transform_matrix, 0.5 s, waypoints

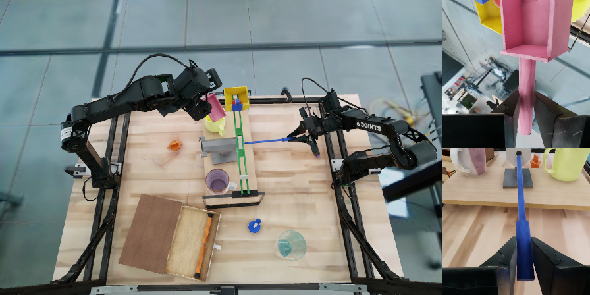R 142 -250 102, -13 88 -46, 99 15 0, 13. L 220 79 342, 72 -35 -60, -7 82 -56, 14. Camera -304 5 1036, 40 1 -92, -1 -100 -2
right matrix: -0.068 0.989 -0.130 0.142 0.452 0.146 0.880 -0.250 0.890 0.001 -0.457 0.102; gripper: 0.013
left matrix: -0.686 -0.069 0.725 0.220 -0.450 0.822 -0.348 0.079 -0.572 -0.565 -0.595 0.342; gripper: 0.014

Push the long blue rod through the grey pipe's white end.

right matrix: -0.068 0.989 -0.130 0.142 0.452 0.147 0.880 -0.250 0.890 0.001 -0.457 0.102; gripper: 0.000
left matrix: -0.909 0.088 0.408 0.061 -0.147 0.847 -0.511 0.163 -0.390 -0.525 -0.756 0.260; gripper: 0.000
